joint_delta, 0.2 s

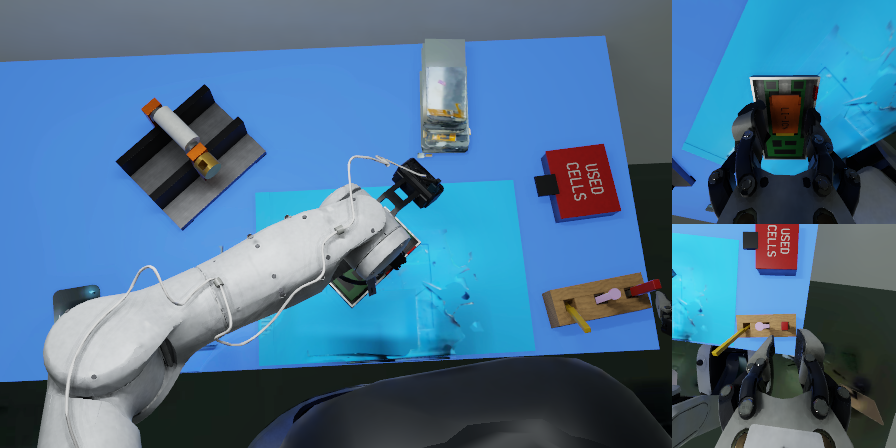R joints -37 42 -3 -139 -2 9 7, 225 -444 149, 59 0 -81, -1 -100 0, 28. L joints 17 -87 3 -72 20 13 -61, 397 -88 30, 13 -21 -97, -84 -54 1, 49. Camera 191 26 1005, 25 -5 -97, -19 -98 0

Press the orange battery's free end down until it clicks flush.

R500500500500500500500501 L499501498501497498498501
